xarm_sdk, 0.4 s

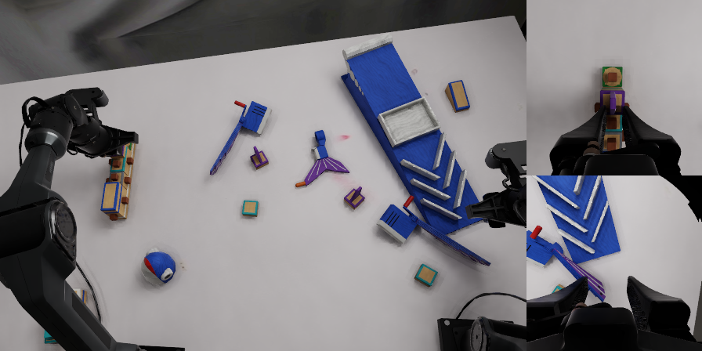R 203 -356 140, 16 -3 -99, -1 -100 3, 48. L 451 369 82, 22 -3 -98, -6 -100 1, 19. Camera -4 -1 843, 42 6 -91, -8 -99 -10
right.set_servo_cartesian([203.1, -355.5, 140.0, 178.1, -9.4, -0.1])
right.set_gripper_position(408)
left.set_servo_cartesian([450.8, 369.2, 82.1, 179.2, -12.5, -3.1])
left.set_gripper_position(158)

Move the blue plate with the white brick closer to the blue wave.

right.set_servo_cartesian([203.0, -355.6, 140.0, 178.0, -9.4, 0.0])
right.set_gripper_position(405)
left.set_servo_cartesian([432.9, 383.9, 129.9, 179.8, -14.2, -2.9])
left.set_gripper_position(201)
